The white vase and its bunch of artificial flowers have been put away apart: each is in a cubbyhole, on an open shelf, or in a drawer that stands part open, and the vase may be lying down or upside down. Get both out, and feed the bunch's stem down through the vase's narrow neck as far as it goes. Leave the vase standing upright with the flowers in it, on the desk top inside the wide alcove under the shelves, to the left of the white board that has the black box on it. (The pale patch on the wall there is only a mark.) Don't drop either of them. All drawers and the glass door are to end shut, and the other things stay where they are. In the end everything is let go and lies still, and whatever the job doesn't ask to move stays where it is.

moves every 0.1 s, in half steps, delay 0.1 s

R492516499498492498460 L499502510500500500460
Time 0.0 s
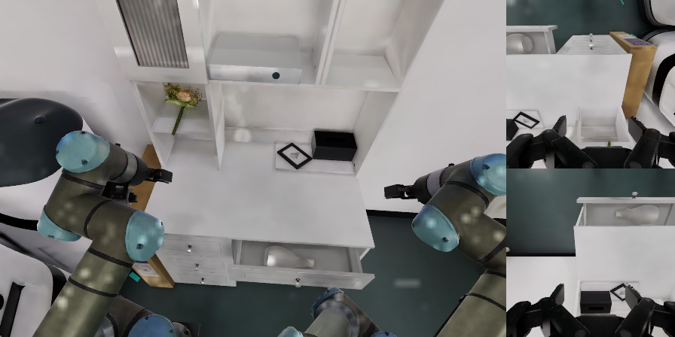C549 R613658359502589546400499507088 L432654370505587549400501508087

R482530497494482498460 L497504520502500500460
R460568495488460495460 L493508549504502500460
R445594494483446491460 L492510567506502500472
R429626493477430490460 L488514589508502499487
R425632493477424488460 L488514595510502499500
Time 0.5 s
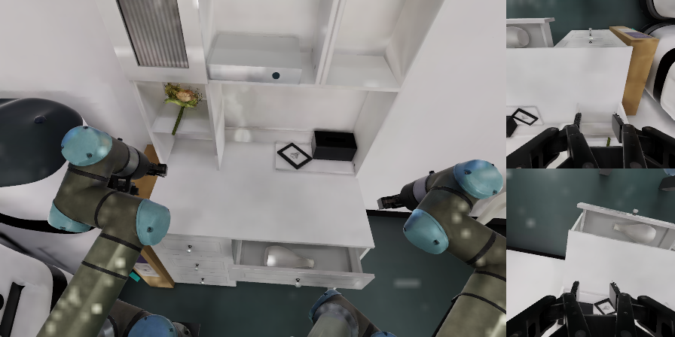C549 R604673358494593537403503476036 L430656381506585552400501509044

R421638491475420488464 L487514601510504499500
R421638489475420488480 L489514599508504499500
R423638489473420488492 L489512599508502499500
R423638491475420488500 L487514599508502499500
R423638491475420488500 L487514599510502499500
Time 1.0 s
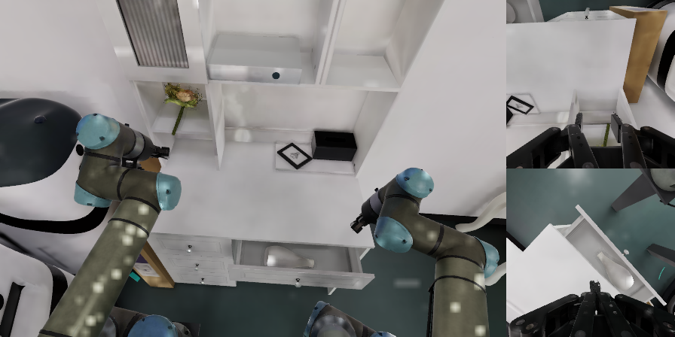C549 R586704356488599511436501423000 L427659403507582558401501511044

R423638491475420488500 L487514601510504499500
R425638489475424490500 L489514601510502499500
R429636489477430490500 L487514601508502499500
R443636488480448493500 L487514599510502499500
R453634487482462495500 L487514599510504499500
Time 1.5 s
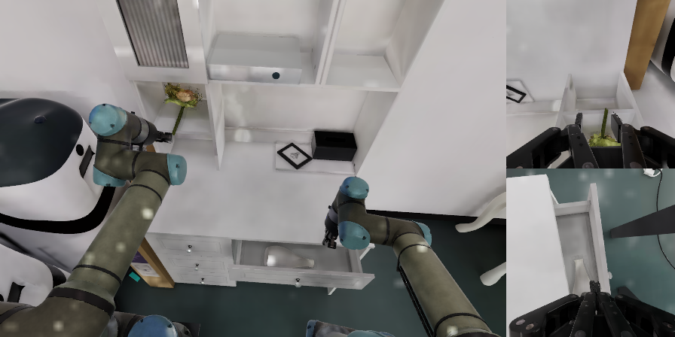C549 R570735354497599488487488402000 L424663426509577563401500513044

R469630486486484499500 L489514597510504499500
R475626486488492499500 L491514597508502499500
R487614487492500501500 L492514591
R489602487492500501500 L494514585
R495584488 L495512577
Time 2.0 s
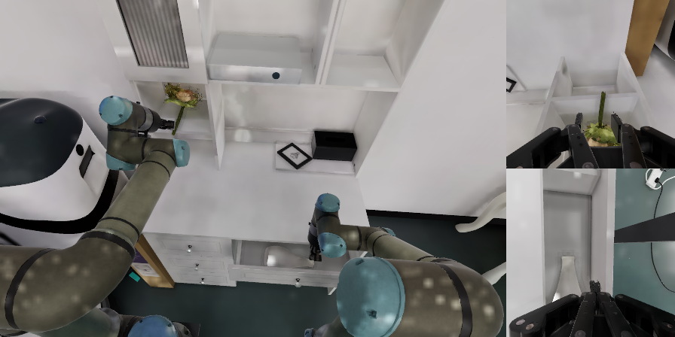C549 R565762351498598480494480402000 L422666446510574567401500514044

R497574490 L497512574
R499556486496500500500 L499512574
R499544484494500500500 L499512574
R498524476490500501500 L497512574
R498512472490500501500 L497514572
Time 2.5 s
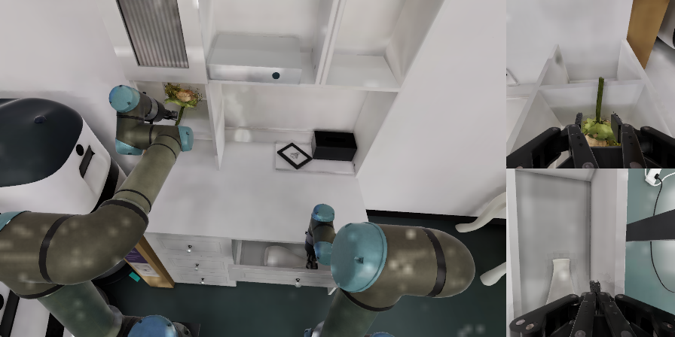C549 R565774348498597476494476403000 L422668463510573567401500515044

R498502464488500501500 L497514568
R497502458488500501500 L498512562
R497502450486500501500 L499510546
R496502446486500501500 L500508532
R496500444484500501500 L501504514
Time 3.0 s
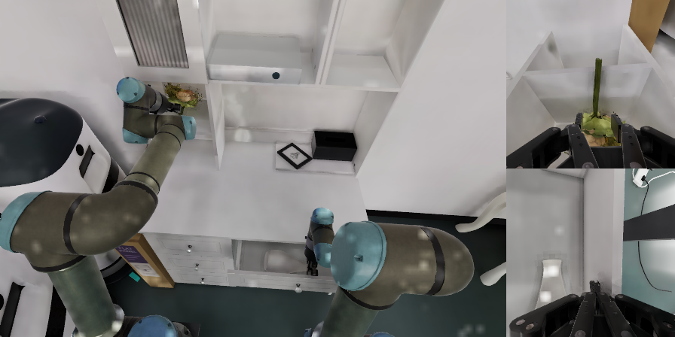C549 R564775338497594466494466406000 L421670475510573567401500515044

R496500444484500501500 L501502508
R496500444484500501500
R498500444486500501500
R499500454488500501500
R499500462490500501500
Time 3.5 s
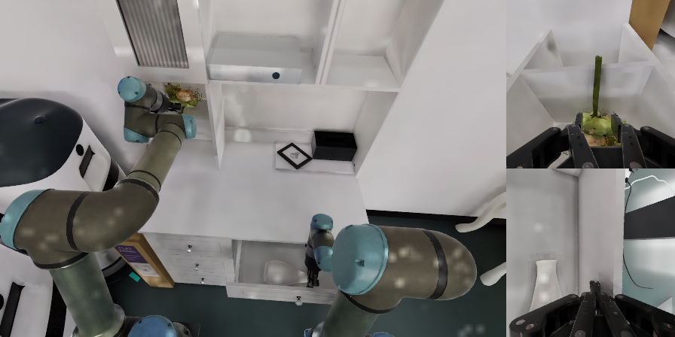C549 R563774326497590456494456411000 L421671476510573567401500515044

R499500492498500500500
R501500510506500500500
R503496544518500501500
R504494562526500504500
R505492568533502516540
